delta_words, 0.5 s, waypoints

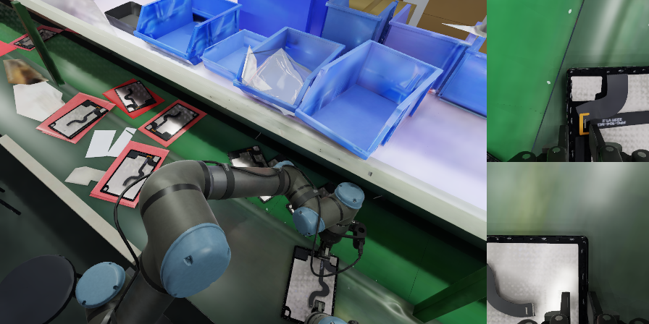R 202 956 144, 7 97 22, -29 23 -93, 18. L 265 950 357, -5 99 -16, -28 -17 -95, 22. Camera 975, 0 78 62, 100 0 0

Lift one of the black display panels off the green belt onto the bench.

R away 2 tipaway 1 ccw 1 close 1 L down 6 near 4 tipnear 1 tipleft 1 close 1
